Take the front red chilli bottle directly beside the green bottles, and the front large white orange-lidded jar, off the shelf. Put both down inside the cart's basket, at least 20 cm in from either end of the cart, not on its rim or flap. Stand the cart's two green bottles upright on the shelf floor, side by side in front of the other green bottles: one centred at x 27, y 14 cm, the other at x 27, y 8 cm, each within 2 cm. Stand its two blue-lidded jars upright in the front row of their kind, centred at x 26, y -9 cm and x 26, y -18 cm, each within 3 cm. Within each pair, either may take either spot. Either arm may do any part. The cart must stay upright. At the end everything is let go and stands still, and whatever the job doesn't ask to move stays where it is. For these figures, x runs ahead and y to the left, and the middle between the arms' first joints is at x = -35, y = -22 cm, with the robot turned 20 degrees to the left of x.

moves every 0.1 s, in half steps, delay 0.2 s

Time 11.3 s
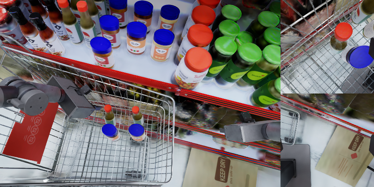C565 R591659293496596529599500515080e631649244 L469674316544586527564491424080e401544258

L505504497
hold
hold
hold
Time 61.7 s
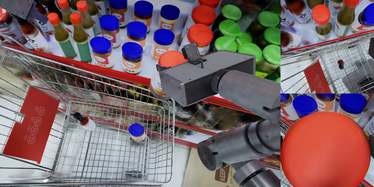C565 R525595315467567567589499545077e556623267 L439585339520588542589502454080e379522242

R485486490500486500490e514488516
R482484487502480500490e517486519
R487482490502480500490
R486484488500480500490
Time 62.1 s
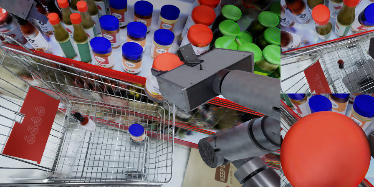C565 R521593312458566562582499557077e556621269 L439585339520588542589502454080e379522242

R482482487500480500490
R482482485500478502490e514486516
R489488492502488502490e516492515
R503498505
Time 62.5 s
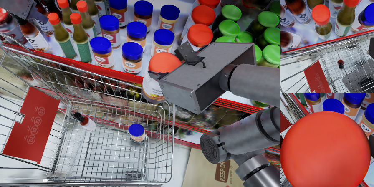C565 R517590308449566554573500569077e557619270 L439585339520588542589502454080e379522242

R502498502
R500498500
hold
hold
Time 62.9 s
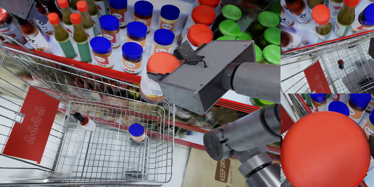C565 R518590309449566555573499568077e559619271 L439585339520588542589502454080e379522242

R495506503498502500490e500502498
R480524509496506497490e501514492
R463548517494510497490e503532482
R448578522491516495490e504546472
R434606522491520493490e506558462
R425630517491520491490e509566455
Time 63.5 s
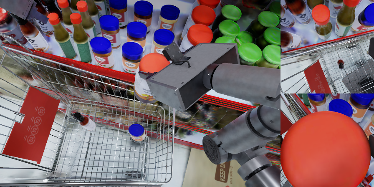C565 R509602314456569557580501560077e560626266 L439585339520588542589502454080e379522242

R420654506494518489490e510570447
R418670492496516487490e513572441
R421684476498514490490e516568436
R423686462502508490490e520566434
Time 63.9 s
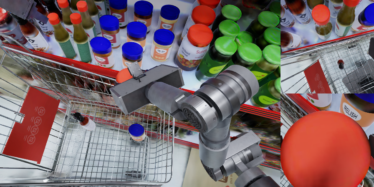C565 R491634316470573561588497547077e562639256 L439585339520588542589502454080e379522242

R432684445503504490490e520560434
R443670435505500493490e520552438
R452652428503496496490e519544444
R464626434503496496490e515534454
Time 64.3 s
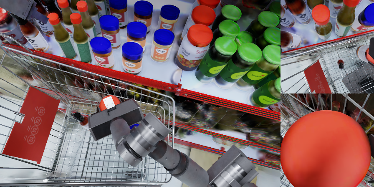C565 R477670306475572565590492544077e566650244 L439585339520588542589502454080e379522242

R476594446503496496490e511522465
R485554463e507514479
R496520485e503506490
hold
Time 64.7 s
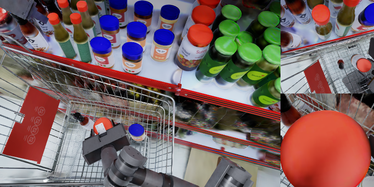C565 R472687297475571565589490545077e568655238 L439585339520588542589502454080e379522242

hold
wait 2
R500510502
R500520502500498502490
R500524500
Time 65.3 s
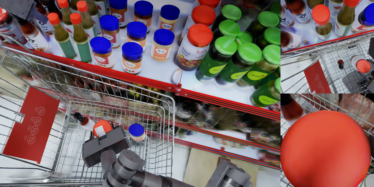C565 R472687297474571565589490545077e568656237 L439585339520588542589502454080e379522242

R504524501
R502520500
R502516500
R500508500500500500514e498504488
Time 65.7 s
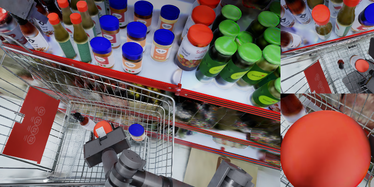C565 R472692297473571565588491546077e570657236 L439585339520588542589502454080e379522242

Re496504487
hold
hold
hold
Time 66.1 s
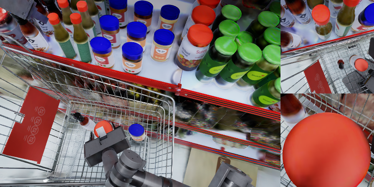C565 R472692297473571565588491546082e570657234 L439585339520588542589502454080e379522242

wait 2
R503492492
R506486485
R507484483
R507482483
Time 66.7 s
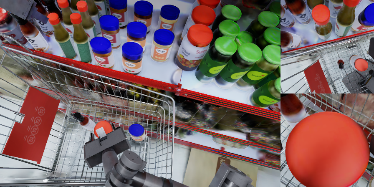C565 R472690295473571565588491546081e570658234 L439585339520588542589502454080e379522242

R507482483
R506482485
R506482485
R506482485
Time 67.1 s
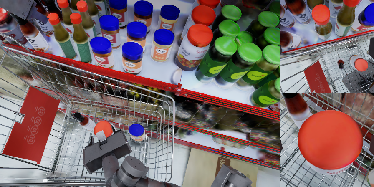C565 R473686292472571565588492546081e570658233 L439585339520588542589502454080e379522242

R508482485
R510482487
R515482494
R518484501
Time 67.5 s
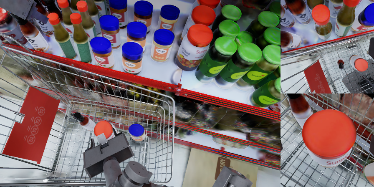C565 R476682289472570565588492546081e571658232 L439585339520588542589502454080e379522242

R512492502
R504498501
hold
hold
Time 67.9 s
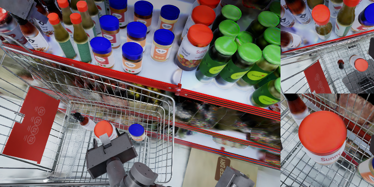C565 R477680289472570565588492546081e573659233 L439585339520588542589502454080e379522242

R539516510491508495500e511500508
R625542527474524484500e537502520
R683550532465536478500e560502529
R650534523472530482500e551500526
R565510512489512492500e523500512
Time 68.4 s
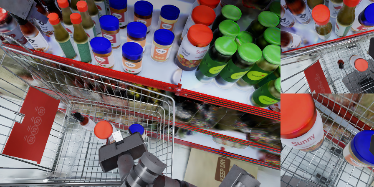C565 R500688291490583555593489534081e577659235 L439585339520588542589502454080e379522242

R512500504
hold
hold
hold
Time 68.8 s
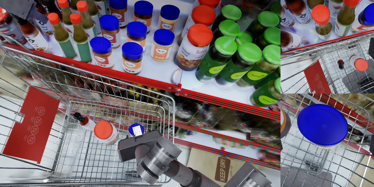C565 R509690293496586551595487529081e582659237 L439585339520588542589502454080e379522242

R497510506
R494520511
R494524513
R496522514
R496522514
R496524514
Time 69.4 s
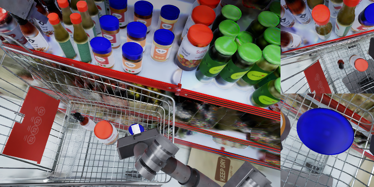C565 R507693296495586551595488529081e582659237 L439585339520588542589502454080e379522242

R498524512
R500524512
R500524514
R500524514
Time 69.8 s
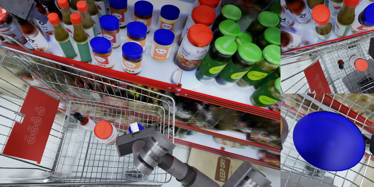C565 R506699299495586551595488530081e582659237 L439585339520588542589502454080e379522242

R501514506500500500494
R502504500500500500494
R502502500500500500487
R500500500500500500487
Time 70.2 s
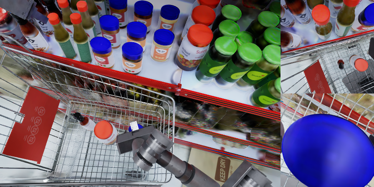C565 R506701301495586551595488530076e582659237 L439585339520588542589502454080e379522242

R500500500500500500487
R500500500500500500487
R500500500500500500487
R500500500500500500494
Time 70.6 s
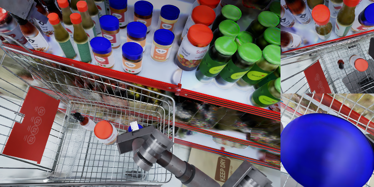C565 R506701301495586551595488530065e582659237 L439585339520588542589502454080e379522242

R500500500500500500494
R500490500500500500494
R500478500500500500504
R498474500
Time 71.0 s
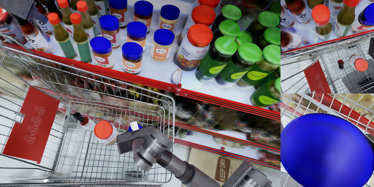C565 R507701300496586551595487529065e582659238 L439585339520588542589502454080e379522242

R498472500
R496474499
R494474499
R496472497
